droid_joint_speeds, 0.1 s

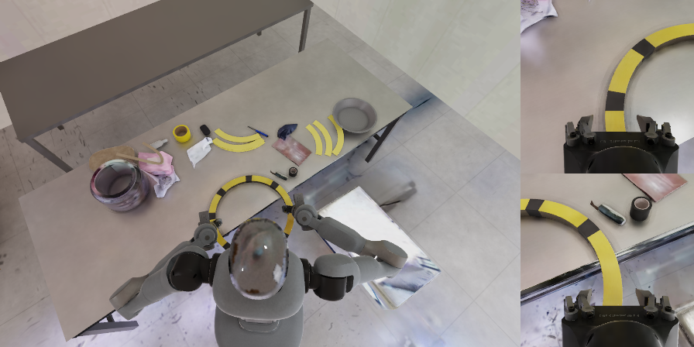R joints -38 38 -32 124 99 -36 64, 402 -137 65, 48 13 -87, 26 -97 0, 68. L joints 99 -43 -18 -140 -89 29 -75, 293 269 65, 48 13 -87, 26 -97 -1, 69. Camera -115 -12 1431, 45 3 -89, 6 -100 0

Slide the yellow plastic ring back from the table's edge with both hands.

[-0.03, 0.03, -0.08, -0.13, -0.15, 0.05, -0.15, 0.33, -0.05, -0.02, 0.11, 0.18, 0.14, -0.05, 0.16, 0.33]
